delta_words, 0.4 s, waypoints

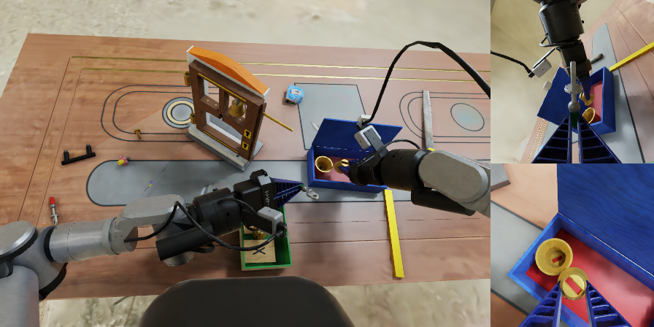R 335 641 316, -32 81 49, 84 0 55, 27. L 169 540 209, 94 7 33, 18 73 -66, 8. Camera 723, 8 90 43, 100 -9 0

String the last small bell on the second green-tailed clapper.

R left 26 up 35 near 24 tipaway 1 ccw 6 tipleft 1 close 27 L left 4 down 8 away 3 tipnear 8 ccw 1 tipright 3 close 8
